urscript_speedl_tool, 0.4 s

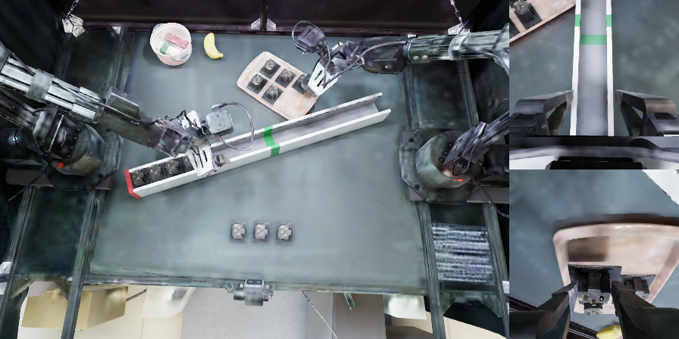R 143 751 488, -40 87 28, -59 -1 -80, 31. L -81 733 278, 53 83 18, 32 0 -95, 54. Camera 813, 0 96 30, 100 1 0

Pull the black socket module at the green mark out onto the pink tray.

speedl(in_tool([0.018, -0.003, 0.033, 0.00, 0.00, 0.00]), a=5) # right
rq_move(170) # right
speedl(in_tool([-0.139, -0.002, -0.094, 0.00, 0.00, 0.00]), a=5) # left
rq_move(27) # left
